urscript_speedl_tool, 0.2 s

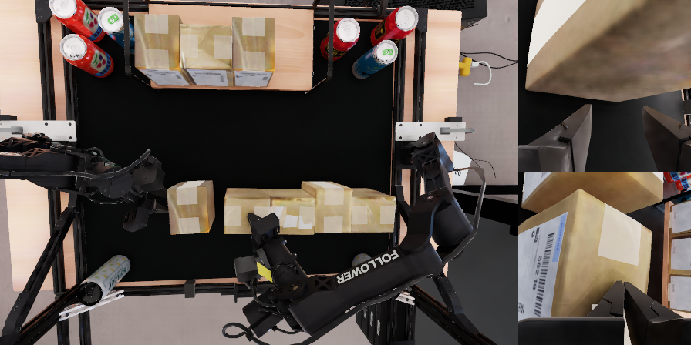R 22 598 -148, -47 66 59, -11 -71 70, 0. L -180 689 -127, 62 62 -49, 1 -63 -78, 34. Camera 751, 7 99 -8, 100 -7 0

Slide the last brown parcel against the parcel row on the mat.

speedl(in_tool([0.001, 0.000, 0.005, 0.00, 0.00, 0.00]), a=5) # right
rq_move(255) # right
speedl(in_tool([0.028, 0.000, 0.022, 0.00, 0.00, -0.02]), a=5) # left
rq_move(143) # left
